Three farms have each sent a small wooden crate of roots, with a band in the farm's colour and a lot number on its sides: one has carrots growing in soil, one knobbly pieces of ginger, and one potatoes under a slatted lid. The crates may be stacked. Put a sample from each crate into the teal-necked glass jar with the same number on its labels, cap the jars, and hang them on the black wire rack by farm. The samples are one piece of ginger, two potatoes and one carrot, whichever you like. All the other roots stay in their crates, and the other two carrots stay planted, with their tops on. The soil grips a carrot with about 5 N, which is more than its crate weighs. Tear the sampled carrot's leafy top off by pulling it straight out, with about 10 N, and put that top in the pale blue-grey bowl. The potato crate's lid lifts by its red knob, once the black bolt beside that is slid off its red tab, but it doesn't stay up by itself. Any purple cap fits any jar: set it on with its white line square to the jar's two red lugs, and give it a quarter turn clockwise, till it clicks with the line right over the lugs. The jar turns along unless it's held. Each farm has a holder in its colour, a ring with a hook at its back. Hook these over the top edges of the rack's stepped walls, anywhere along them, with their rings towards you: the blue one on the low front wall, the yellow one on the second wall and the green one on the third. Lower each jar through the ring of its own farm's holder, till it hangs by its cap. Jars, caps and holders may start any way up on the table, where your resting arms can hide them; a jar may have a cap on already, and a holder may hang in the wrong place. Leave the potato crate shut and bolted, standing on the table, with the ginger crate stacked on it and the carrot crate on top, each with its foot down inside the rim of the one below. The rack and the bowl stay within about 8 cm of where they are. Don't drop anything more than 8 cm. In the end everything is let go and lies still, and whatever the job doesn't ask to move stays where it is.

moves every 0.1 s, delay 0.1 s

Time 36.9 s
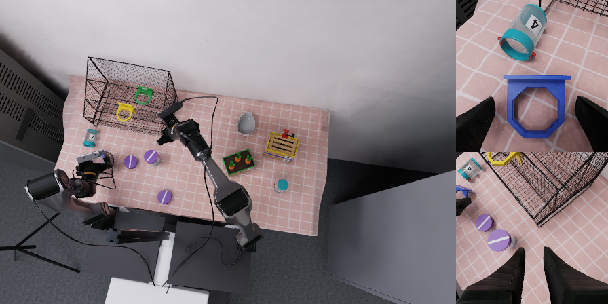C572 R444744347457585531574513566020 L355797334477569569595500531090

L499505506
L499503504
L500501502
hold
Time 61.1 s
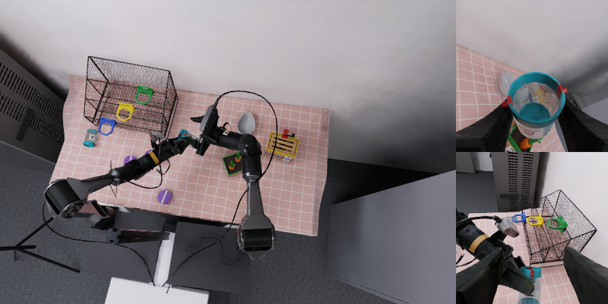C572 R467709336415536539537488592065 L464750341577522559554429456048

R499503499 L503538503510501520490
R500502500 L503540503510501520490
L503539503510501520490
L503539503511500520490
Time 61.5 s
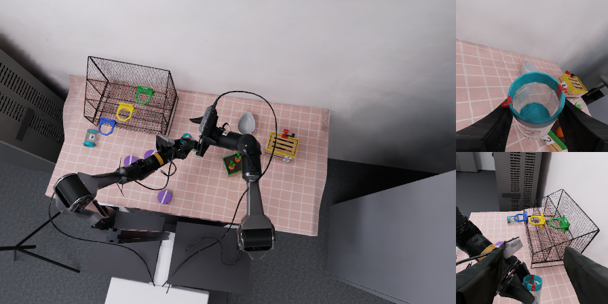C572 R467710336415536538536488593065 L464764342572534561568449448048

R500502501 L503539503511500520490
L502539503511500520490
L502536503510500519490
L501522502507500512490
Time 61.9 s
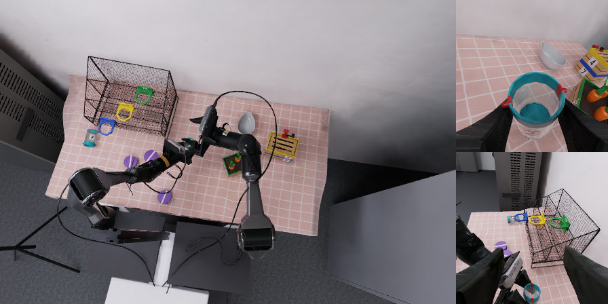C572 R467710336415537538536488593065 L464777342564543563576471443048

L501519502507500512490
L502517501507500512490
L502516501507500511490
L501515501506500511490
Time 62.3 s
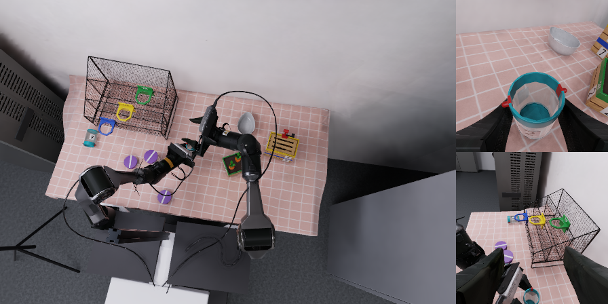C572 R467710336415537538536488593065 L464784343558548566579487439048

L501513501506500510490
L501511500505499509490
L501507499504499506490
L500506499502499503490
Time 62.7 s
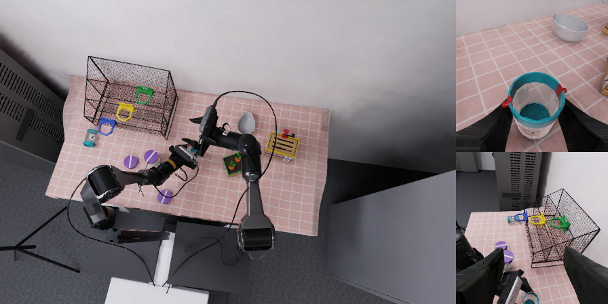C572 R467710336415537538536488593065 L464789343553550568579500438048

L501506499
L501506500
L502505500
L502502500500499497490
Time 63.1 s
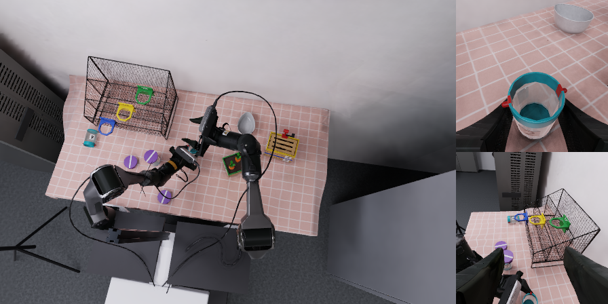C572 R467710336415537538536488593065 L464792343552551568579503438048

L502499500500499497490
L502500499
L502500499
L502500498
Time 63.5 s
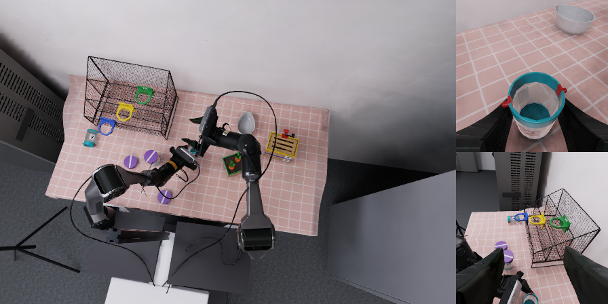C572 R467710336415537537536488593065 L464792343552550569579502439048

L501500498
L501500498
hold
hold
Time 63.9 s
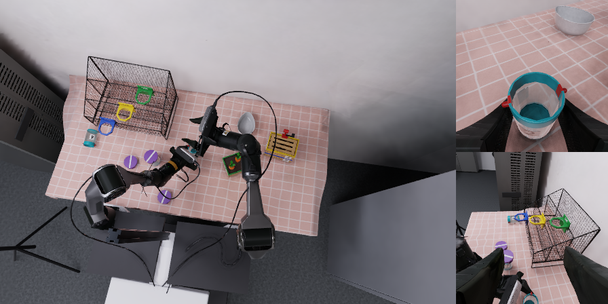C572 R467710336415537537536488593065 L464792343552550569579501439048

hold
hold
hold
R500499500500500500460 L499499500500500500540
R500499500500500500460 L499499500500500500540
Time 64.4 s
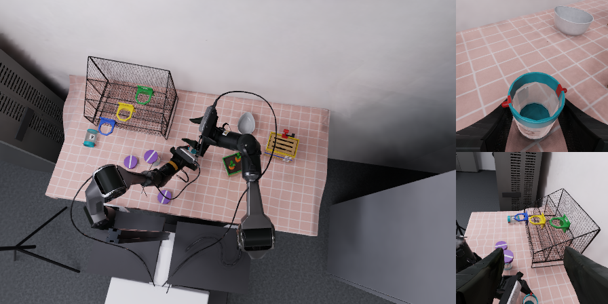C572 R467710336415537537536488593051 L465792343553550569579501439053

R500500500500500500470 L499499500500500500540
R500500501500500500489 L499499500500500500526
R511509507498505497500 L490493490500500500511
R521518513495511494500 L482486481
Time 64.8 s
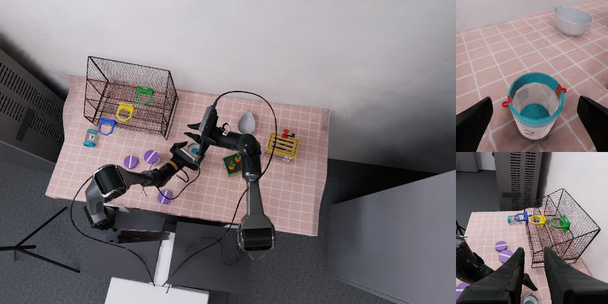C572 R467710336415537537536489593021 L464792342553550569579501439099

R524521514494512493500 L481484478
R529522517495515493500 L484479475501503499500
R530521517496515493500 L485476472502507498500
R532521517496516493500 L486474467502509497500
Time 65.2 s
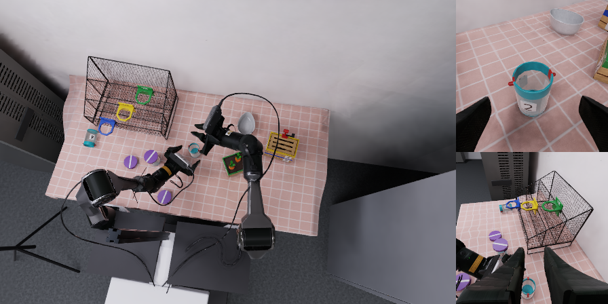C572 R474719340423547544546493588021 L458786334555549567578500437099

R534520516496516492500 L502473469503512497500
R535519515497516492500 L518473472503514496500
R535518514497516492500 L527474475503515496500
R536517512498516493500 L535483480502515497500
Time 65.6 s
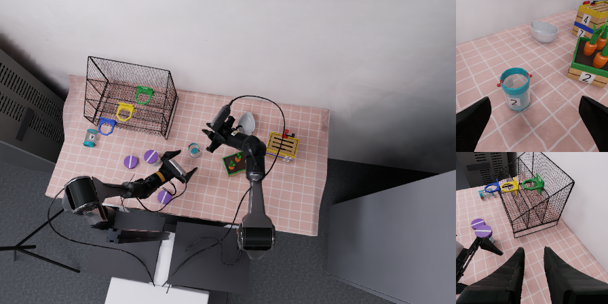C572 R483726344435556552559493581021 L461778325566545561568499427099

R537516511498516493500 L542488486502515496500
R538516511498516493500 L546493489502514496500
R528509508500512494500 L532500492501510498500
R530509507500512494500 L531507495501509499500
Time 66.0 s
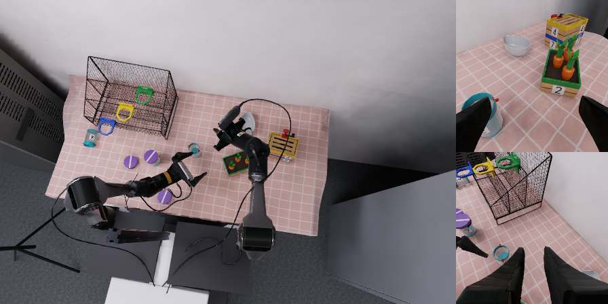C572 R493733348448562558569492571021 L473774321576540551556498417099

R534511507500514493500 L534513498502509499500
R539512507500515493500 L540515499502509498500
R544513507500517492500 L538516501502509497500
R546512506500517491500 L536516503502508497500
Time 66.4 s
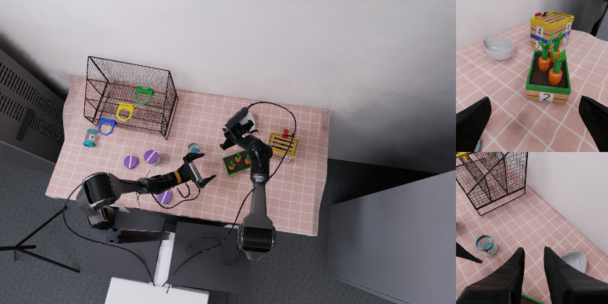C572 R503738349460567562578489562021 L484780321581538544548499412099

R544510505501516491500 L531515504502507497500
R545510503501516491500 L527513506502505498500
R547509502502517491500 L523511507501504498500
R545507501502516491500 L520509508501504498500
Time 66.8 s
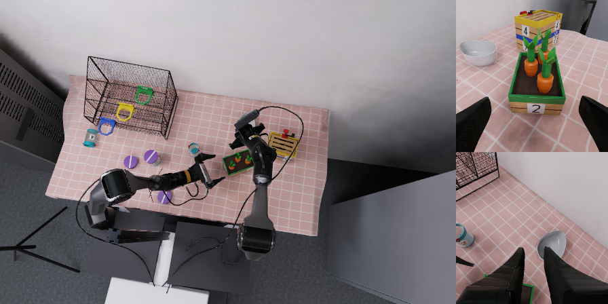C572 R517745350479572566586482547021 L494786321585536538541499409099

R547505500503516491500 L517506507501503498500
R548505499504516490500 L515505507
R547504499504516490500 L512503507501502499500
R548502497505515490500 L508502506
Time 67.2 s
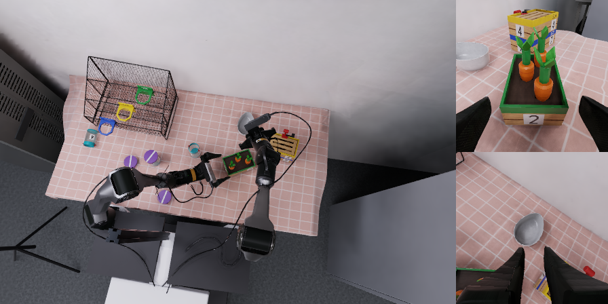C572 R529748350494573568590475535021 L498787322587534536538499408099

R549500496506515489500 L504501505
R547499495506515489500 L502501504
R548498494507515489500 L501501504
R549497493508514488500 L501501504
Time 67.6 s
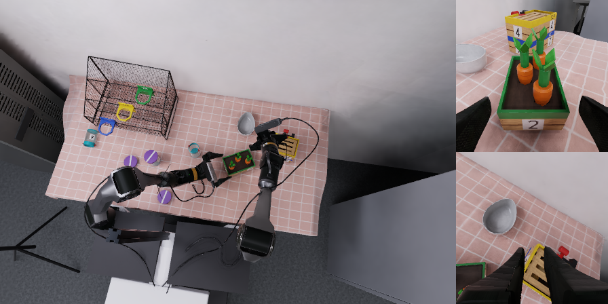C572 R543752348512571570591465520021 L499788322588534534537499407099

R547495492508513488500 L501500505
R546493490510511488500 L500500504
R546492489512510487500 L500500502
R542491489512509487500
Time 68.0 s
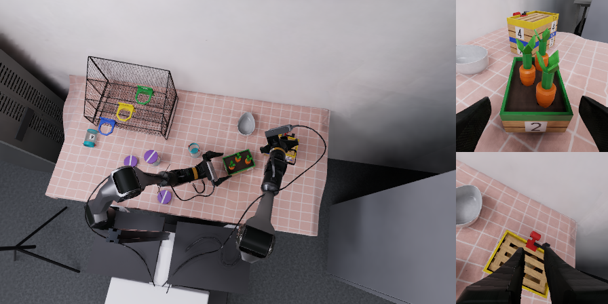C572 R557753345529564571589454505021 L499787323588533535537499407099

R535495485515504488500
R528498481519500489500
R505505481518492497500
R482510484516485504500
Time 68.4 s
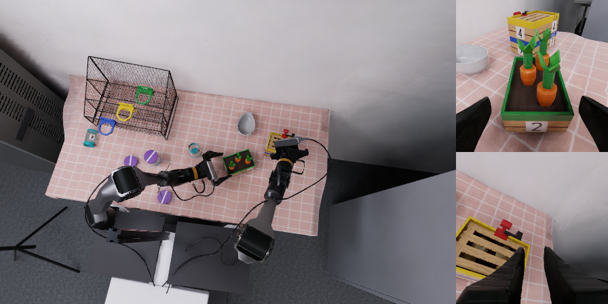C572 R568756338538550578583445494021 L499787324587534535537499407099

R475506491511485506500
R470507492508486508500
R468507491506487510500
R469508491505488510500
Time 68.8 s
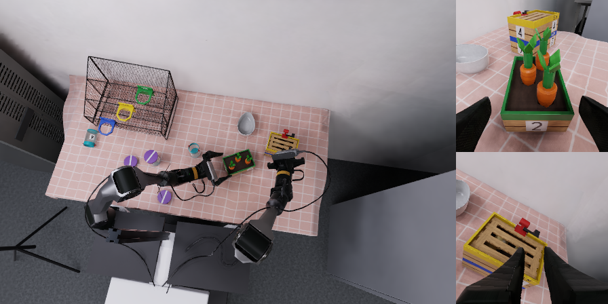C572 R559762334521546586589454503021 L499788324587534535537500407099

R467509489503488512500
R464510488502488513500
R468509489501490512500
R465509487501489513500
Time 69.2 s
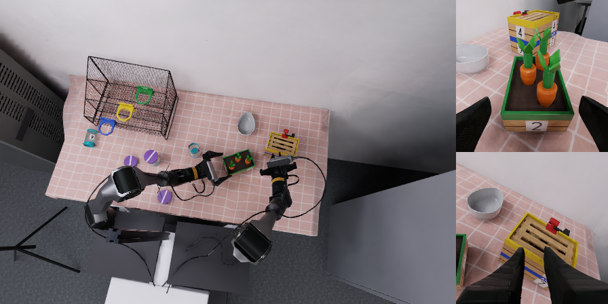C572 R547767329502548588594468515021 L499788324587534535537500407099

R464509486500489515500
R468507488500491513500
R469507488499492513500
R472506489499493512500
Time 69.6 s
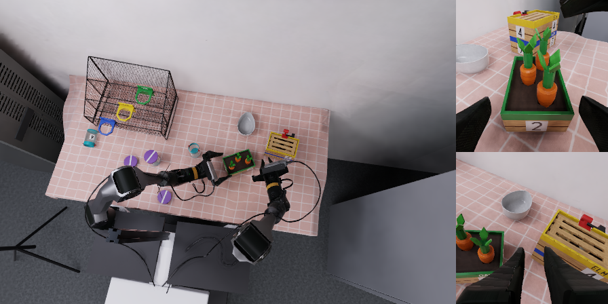C572 R539770326489549586595481524021 L499788324587534535537500407099

R474505489499493511500
R482502493500495508500
R484502494500496507500
R486502495500496506500
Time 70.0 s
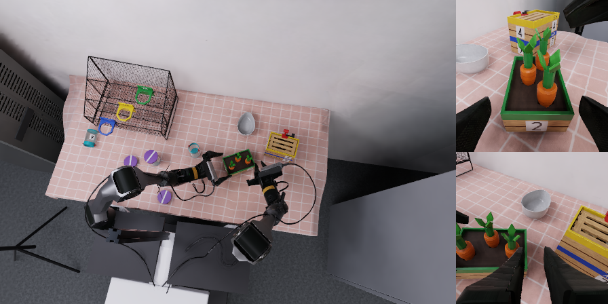C572 R532772323480549584595490529021 L499788324587534535537500407099

R485502495500496506500
R487502496500497506500
R488501496500497505500
R489502498500497505500
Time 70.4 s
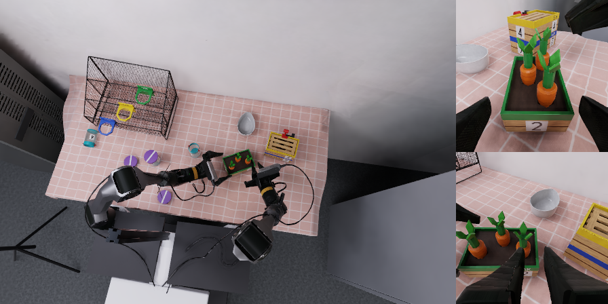C572 R529773322475549583595495531021 L499788324587534535537500407099

R488502499500497504500
R487502499500497504500
R490501499500498503500
R494499500501499503500
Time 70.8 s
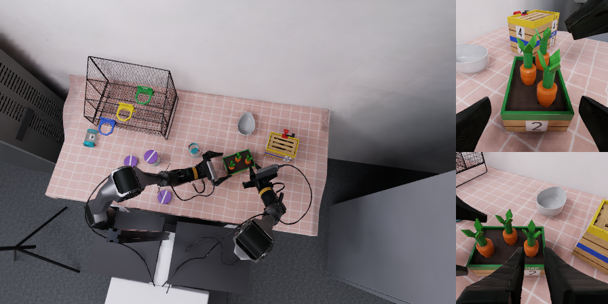C572 R527774321472550582594498534021 L499788324587534535537500407099

R497498501
R497498501
R497497501
R497497501
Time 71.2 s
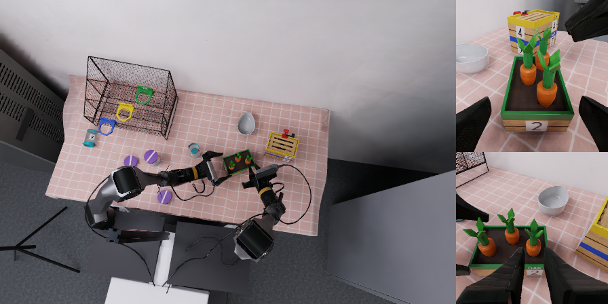C572 R526774321472550582594499533021 L499788324587534535537500407099

R497498500
R498499500
hold
hold
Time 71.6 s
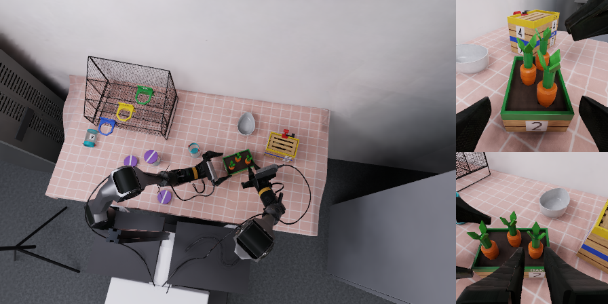C572 R526774321471549582594500534021 L499788324587534535537500407099

hold
R500507507 L510504501
R500512513500501499500 L518507501501501500500
R501512513 L517507501
R501510513 L516507501
